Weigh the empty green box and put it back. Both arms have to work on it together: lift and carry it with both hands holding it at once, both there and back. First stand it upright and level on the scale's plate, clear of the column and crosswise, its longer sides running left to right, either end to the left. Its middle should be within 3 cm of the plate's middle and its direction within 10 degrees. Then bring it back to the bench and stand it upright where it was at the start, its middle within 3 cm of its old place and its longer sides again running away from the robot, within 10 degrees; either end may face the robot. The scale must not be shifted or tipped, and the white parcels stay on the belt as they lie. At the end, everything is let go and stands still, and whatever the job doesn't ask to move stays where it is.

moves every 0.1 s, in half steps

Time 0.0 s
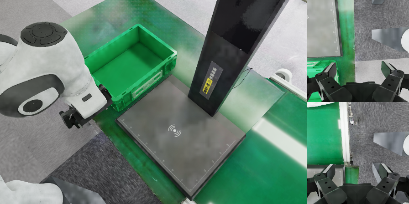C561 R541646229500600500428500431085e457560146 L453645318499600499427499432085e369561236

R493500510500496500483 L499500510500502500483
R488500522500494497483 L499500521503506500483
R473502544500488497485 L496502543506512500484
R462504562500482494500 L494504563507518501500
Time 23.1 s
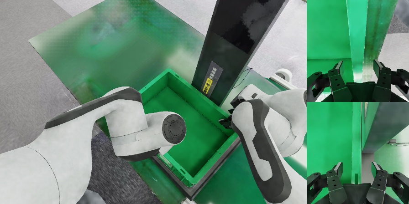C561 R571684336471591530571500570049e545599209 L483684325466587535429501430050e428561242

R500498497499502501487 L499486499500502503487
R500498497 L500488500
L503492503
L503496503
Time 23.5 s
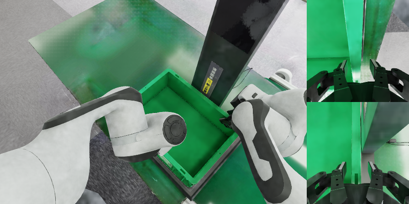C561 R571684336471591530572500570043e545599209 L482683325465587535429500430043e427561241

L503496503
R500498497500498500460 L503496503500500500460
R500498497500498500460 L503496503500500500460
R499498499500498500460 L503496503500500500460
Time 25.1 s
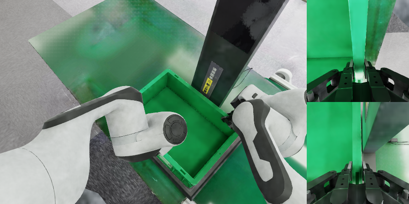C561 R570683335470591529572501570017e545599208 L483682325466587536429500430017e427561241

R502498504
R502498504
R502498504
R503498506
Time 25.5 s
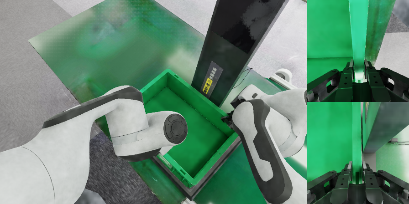C561 R570683335470591529572501570017e545599208 L483682325465587535429500430017e427561242

R503498506
R500486503 L499486501
R499472501500500500490 L500474500
R494448495500502500490 L493450502500502500490
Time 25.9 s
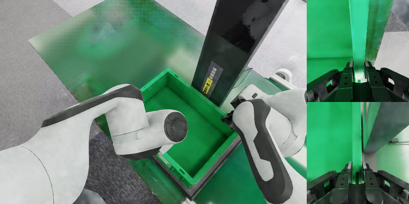C561 R570683335469591529572502569017e545598208 L482681325464587535429498430017e426561242

R491424489501506499490 L489430503501506499490
R482412472501512496490 L478426512501514496490
R471410457503520494490 L468430520503522494490
R455426445501528493490 L455448532504530496490
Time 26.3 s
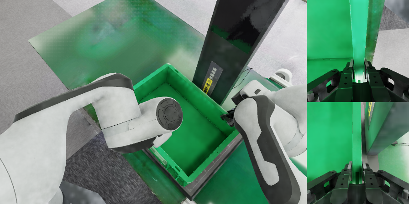C561 R567674332470590530576504565017e543592204 L479671328467588533425497434017e419559240

R442442442503534494490 L442460542508534497490
R434460445503538494490 L440474556511538497490
R430470449503540494490 L438480565514540497490
R427474458503540494490 L444482573515540498490
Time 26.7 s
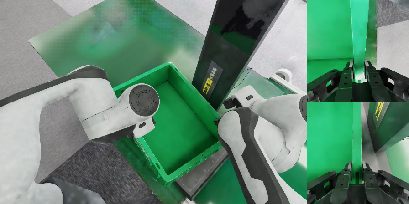C561 R558671326475591534585504552017e537580197 L470669336473590536415495447017e414558238

R429476465503540494490 L451482577517540496490
R434476472503538494490 L458480581517540496490
R435474476503538494490 L465480582515538495490
R440474483501538493490 L472480586515538495490
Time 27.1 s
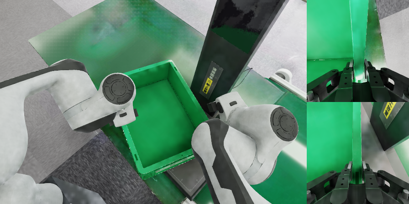C561 R546671323481591537593505537017e529572194 L462668347480589541407496463017e412557240

R441474487502538491490 L480482590514538494490
R446474491502538491490 L488486592511536494490
R447476495501536490490 L493488594510536493490
R449476502501536490490 L498490596508534494490
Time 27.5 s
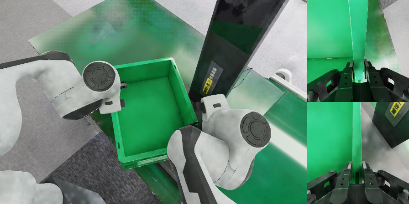C561 R536671322486591539598506521017e521566194 L457668359487588545402496478017e412555247

R449474508501536490490 L501488599508534494490
R452474513502536489490 L509484603507534493490
R454472517502536489490 L513482604508534491490
R457470520502536489490 L518480604508534491490
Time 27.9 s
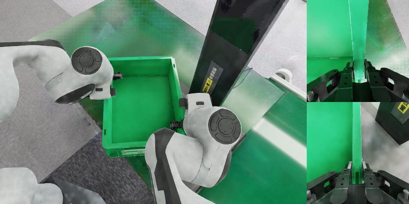C561 R526671324492592539600506507017e513563197 L453669373493589546400496493017e410554260

R457470523504534487490 L523480605509534490490
R459470527504534487490 L526478605509534490490
R457470529505534488490 L528478605509534490490
R457472531505534488490 L531476605509534490490
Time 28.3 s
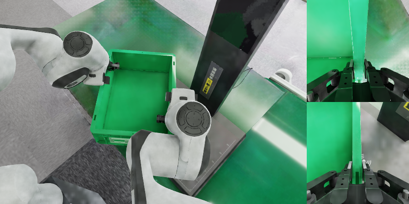C561 R516671327499592539600505492017e506562201 L451670386500589545400496507017e405554274

R459472536505532488490 L534474605509534490490
R459470541507532490490 L537472607509534490490
R459472544505532491490 L537470607509534490490
R460472550505532491490 L540468607511532491490
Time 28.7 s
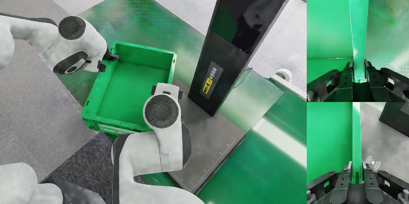C561 R507671331506592539597504477017e501562205 L451670400508589544403497522017e399557288

R460472553504530493490 L537470607511532491490
R460474558504528493490 L537470607509530490490
R457478564503528494490 L534470610508530491490e476538576
R456482571503528494490 L533468612508530491490e475542575
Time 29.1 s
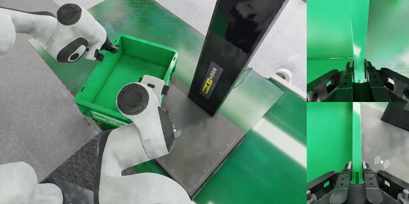C561 R498669337512592537593502463017e497563209 L453671412515589542407499536017e394562299

R458484575504528496490 L533466615510528493490
R459488580505528494490 L536466615510528493490
R460488582505528494490 L537466616510528493490
R460488585504528493490 L540466616511528491490
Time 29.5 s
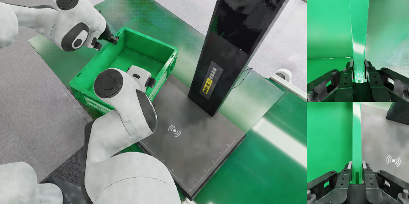C561 R488669345517592535587503451017e495567216 L453671426520590539412499548017e390569310

R460486588504528493490 L542464617509528490490
R463486591504528493490 L543462616509528490490
R461486592504528493490 L543460616509528490490
R463490594505526491490 L543464613509528490490
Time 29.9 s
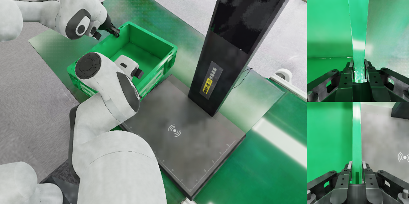C561 R479669354521593531580502440017e491574225 L455672438526590535420500560017e386579320

R470494589505524491490 L544466606511524488490
R482498576505520491490 L543466589512520490490
R493502567505518491490 L544470576512516490490
R498502558505516491490 L547468565511514491490
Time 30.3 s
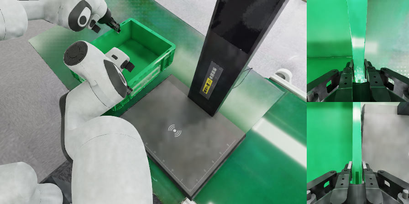C561 R472671362523593529575502434017e488581233 L455675448530590532425501567017e385588328

R502500551505514491490 L545466558512512492490
R503498547505514491490 L545462552512510492490
R507494539507512490490 L540458545512508492490e504532520
R510496536507510490490 L538458538512508492490e499530516
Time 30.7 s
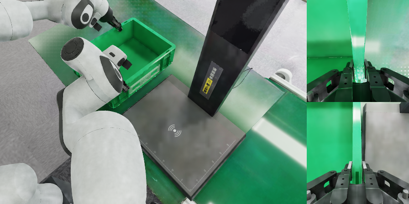C561 R470673365525593528572501431017e486586236 L457677452532590530428502569017e386594331

R511500532507508490490 L535460535512506492490
R511502529505508491490 L532464533512506492490
R510504528505508491490 L531466531514504494490
R511502526507508493490 L531464528513504495490
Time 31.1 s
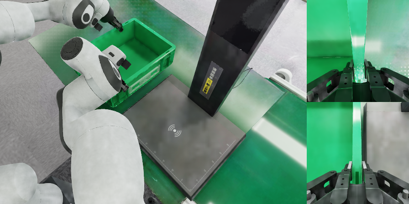C561 R469675367525593527571501430017e485588238 L457679454533590530429503570017e385598333

R512498525507506493490 L531456526513504495490e499514507
R515492522507506493490 L532452524514504494490e499508504
R518488522507506490490 L533448523514502494490
R519486520507504490490 L529448521514502494490
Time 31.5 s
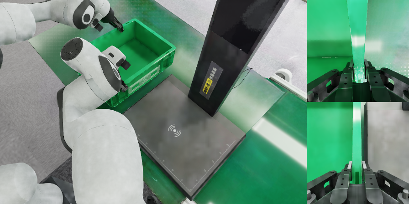C561 R469676367525593527570502429017e484589239 L458680455533590529430503571017e385600334

R518486519505504491490 L528448520513502495490
R518486519505504491490 L526448519513502495490
R518488519505504491490 L526448519513502495490
R518488519505504491490 L526448519513502495490
R516488518505504491490 L526450519513502495490
R521494522505504491490 L531446523513502495490
R522502523505504491490 L535448524513500495490
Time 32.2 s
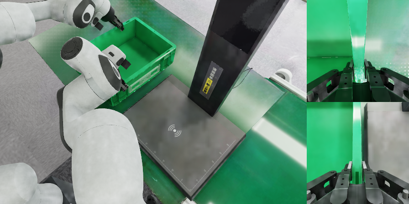C561 R469675368525593528570502429017e484589239 L459678455534589530430502572017e385600334

R524516524505504491490 L536458525511500497490
R526530524505504491490 L539468525510500495490
R525540523502502491490 L536478523510500495490e510520509
R522546520502502491490 L532486521508500497490
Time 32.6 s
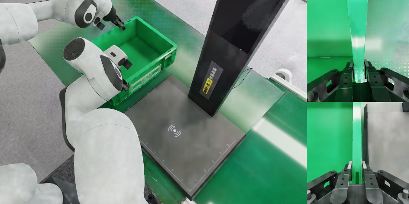C561 R471677369526593528570502428017e485590240 L460679457534589531431502572017e385602335

R519552518502502491490 L528494517508500497490
R516556518502502491490 L525498517508498497490
R518552516504502490490 L526494516510498495490
R519548515504502490490 L526490516510498495490
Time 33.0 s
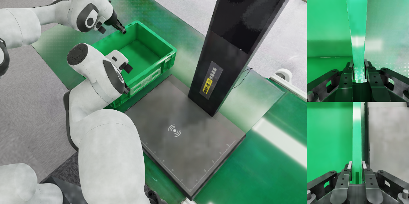C561 R470683369526593527569502428017e484593241 L460686457534589530431502572017e385606337

R520542516504502490490 L526482516510498495490
R519536515504500490490 L526478516510498495490e503508503
R519532515505500491490 L526472516511498497490e503504503
R520528516505502491490 L527468514511498497490
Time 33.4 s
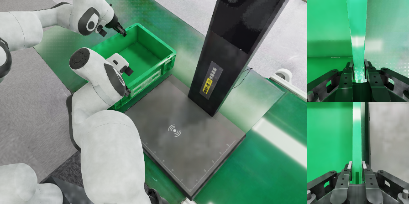C561 R470687370525593528570502428017e484595242 L460689457534589530431502572017e385608337

R519524515504502490490 L527466514510498495490
R518522513504502490490 L526466513510498495490
R519522512504502490490 L526466513508498494490
R519524512502502491490 L527468512508498494490
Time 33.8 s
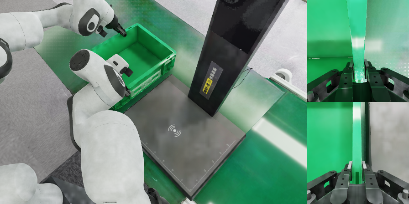C561 R470688370526592528569502428017e484595243 L460690457533589530431501572017e385609338

R519526512502502491490 L527472512508498494490
R519528512502502491490 L527472512508498494490
R522530512502502491490 L527474512510498495490
R522530512502502491490 L529476513510498495490e499508501
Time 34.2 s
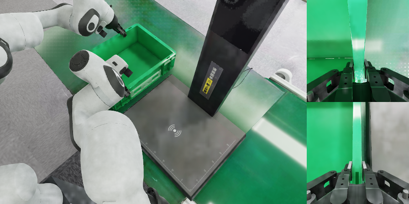C561 R470689370526592528570502428017e484596243 L460691457533589530431501572017e385610338

R522530512504502493490 L529476513511498494490e497510503
R525528512502502491490 L530478511510498493490
R523524510502500491490 L527478512508498494490
R522520512502502491490 L527474512508498494490
